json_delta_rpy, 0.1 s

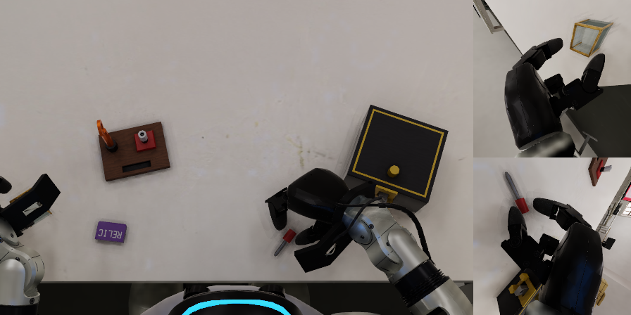R 184 -97 21, -30 23 -93, 63 78 0, 23, tips 5 70 130, 3 102 127, -40 44 61. L 223 333 58, 15 -20 -97, -82 -57 -1, 57, tips -6 -52 133, -7 -119 135, -41 -42 56. Camera 0 -15 874, 34 0 -94, -2 -100 -1

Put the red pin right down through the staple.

{"right": {"position": {"x": -0.6, "y": 0.7, "z": -3.2}, "grip": 0.26}, "left": {"grip": 0.57}}
